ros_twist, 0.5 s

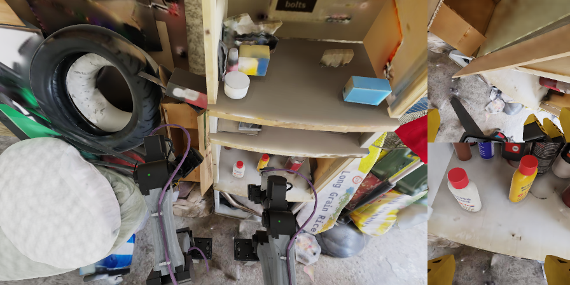R 204 -145 676, 72 4 -69, 7 -100 1, 67. L 211 129 805, 50 -31 -81, 46 -70 55, 93. Camera -120 21 1482, 54 3 -84, 3 -100 -1

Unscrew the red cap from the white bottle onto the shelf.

right_twist: {linear: {x: 0.107, y: 0.120, z: -0.071}, angular: {x: 0.02, y: 0.22, z: 0.47}}
right_gripper: {position: 0.056}
left_twist: {linear: {x: -0.027, y: -0.122, z: -0.111}, angular: {x: -1.27, y: 0.73, z: 0.48}}
left_gripper: {position: 0.093}
